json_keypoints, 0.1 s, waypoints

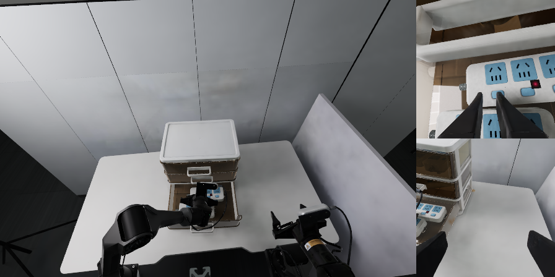R 108 -304 267, 88 5 -46, 11 -99 9, 100. L 287 5 72, 67 8 -74, -9 -98 -19, 16. Camera -118 -29 920, 67 -4 -74, -9 -100 -3
{"right": {"points": [1.7, -310.6, 322.3, 101.5, -245.0, 261.3, 114.3, -363.6, 272.3]}, "left": {"points": [206.6, -4.7, 160.2, 285.3, -12.7, 68.2, 288.7, 22.4, 75.0]}}

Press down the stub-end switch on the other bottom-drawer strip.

{"right": {"points": [1.7, -310.7, 322.5, 101.5, -245.2, 261.5, 114.3, -363.8, 272.6]}, "left": {"points": [208.8, -6.0, 148.6, 286.7, -10.5, 55.7, 289.7, 23.5, 63.2]}}
